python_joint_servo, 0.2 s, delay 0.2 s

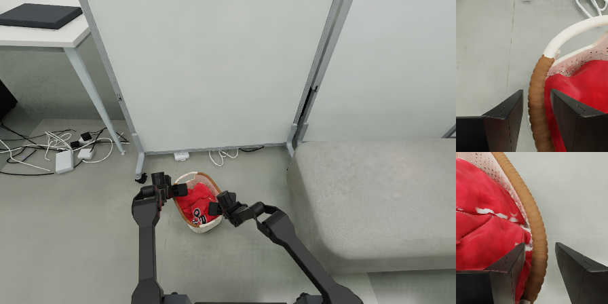R joints 37 174 107 15 13 33, 487 62 141, 62 17 -77, 5 -98 -18, 30. L joints 13 174 109 12 15 0, 577 334 142, 63 -12 -77, 6 -98 20, 26. Camera -62 79 1182, 66 -2 -75, 0 -100 3
right.servo_j([0.638, 3.031, 1.861, 0.258, 0.234, 0.575])
right.gripper.move(0.030)
left.servo_j([0.219, 3.041, 1.909, 0.215, 0.255, 0.000])
left.gripper.move(0.026)

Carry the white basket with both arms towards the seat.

right.servo_j([0.637, 3.037, 1.873, 0.247, 0.231, 0.578])
right.gripper.move(0.000)
left.servo_j([0.216, 3.047, 1.917, 0.203, 0.256, -0.006])
left.gripper.move(0.000)
